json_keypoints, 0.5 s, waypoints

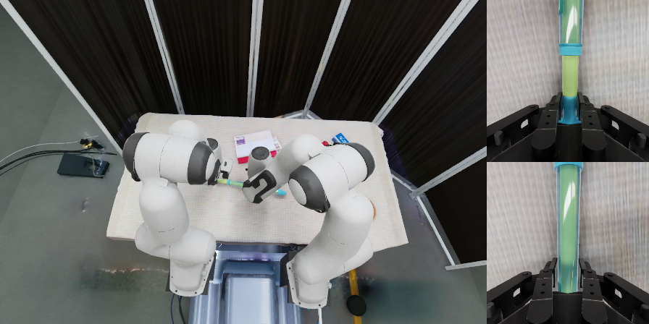R 349 0 25, 0 0 -100, -99 12 0, 25. L 372 199 24, 0 0 -100, -99 11 0, 19. Camera -145 36 1195, 47 3 -88, 9 -100 2
{"right": {"points": [349.4, 0.2, 145.4, 371.4, -2.4, 25.3, 326.5, 2.8, 25.5]}, "left": {"points": [371.5, 198.8, 144.3, 352.6, 201.0, 24.3, 391.0, 196.9, 24.4]}}

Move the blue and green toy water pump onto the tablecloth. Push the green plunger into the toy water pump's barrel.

{"right": {"points": [351.3, 0.4, 155.4, 391.7, -3.9, 35.3, 310.1, 4.7, 35.5]}, "left": {"points": [372.0, 196.9, 156.3, 331.1, 201.1, 36.4, 412.8, 192.9, 36.3]}}
